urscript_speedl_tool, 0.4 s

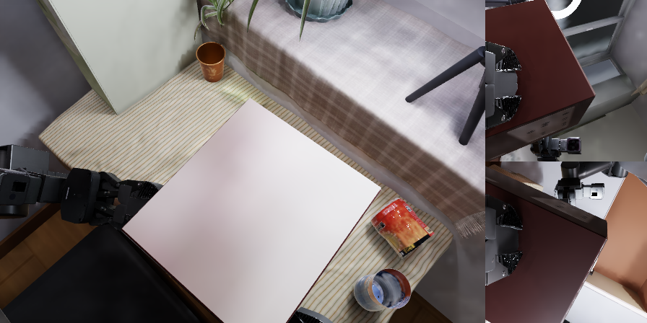R 61 481 -1, -58 2 82, 73 -43 53, 0. L -111 476 140, 91 -32 -27, -17 32 -93, 0. Camera 768, 0 91 41, 100 0 0

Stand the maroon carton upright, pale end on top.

speedl(in_tool([-0.005, 0.013, -0.028, 0.00, 0.00, 0.00]), a=5) # right
rq_move(255) # right
speedl(in_tool([0.000, -0.018, -0.024, 0.00, 0.00, 0.00]), a=5) # left
rq_move(255) # left
